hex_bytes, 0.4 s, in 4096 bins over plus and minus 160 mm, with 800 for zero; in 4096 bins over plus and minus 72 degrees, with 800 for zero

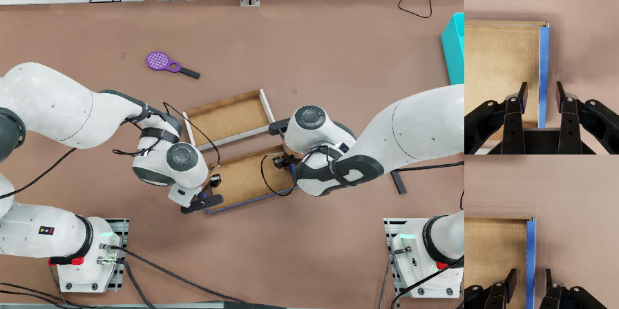R 155 1014 311, 0 100 0, 96 0 28, 39. L -142 1012 226, 0 100 0, -96 0 -29, 40. Camera 1036, -4 94 33, 100 4 0

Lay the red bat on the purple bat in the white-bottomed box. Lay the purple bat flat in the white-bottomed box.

7FE7FE7A37FE8008028C87F28087A07FE7FC8028AF
